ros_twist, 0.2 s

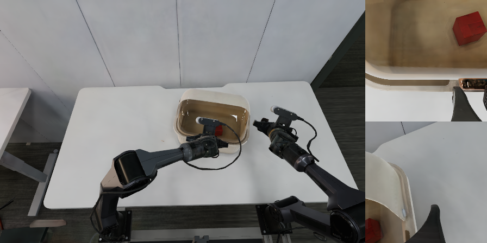R 312 -335 225, 70 -27 -66, -44 -90 -9, 65. L 291 -68 163, 54 -9 -84, -21 -98 -3, 24. Camera -112 33 959, 53 0 -85, -4 -100 -2

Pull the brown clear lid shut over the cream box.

right_twist: {linear: {x: 0.000, y: 0.000, z: 0.000}, angular: {x: 0.00, y: 0.00, z: 0.00}}
right_gripper: {position: 0.066}
left_twist: {linear: {x: -0.046, y: 0.009, z: 0.117}, angular: {x: -0.45, y: 0.17, z: -0.36}}
left_gripper: {position: 0.066}
